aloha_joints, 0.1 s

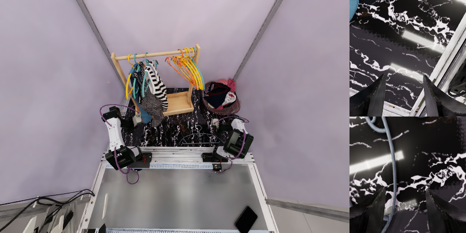R joints -29 79 45 -64 -41 -108, 210 -318 66, 22 63 -74, 96 -28 5, 44. L joints 24 65 65 -88 29 93, 173 333 180, 24 -43 -87, -92 -38 -7, 45. Camera -180 12 952, 52 1 -86, 1 -100 -1
[0.424, 1.140, 1.141, -1.543, 0.506, 1.625, 0.53, -0.498, 1.379, 0.777, -1.116, -0.720, -1.877, 0.52]

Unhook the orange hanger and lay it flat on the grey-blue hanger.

[0.424, 1.140, 1.141, -1.543, 0.506, 1.625, 0.52, -0.386, 1.316, 0.859, -1.114, -0.691, -1.906, 0.52]
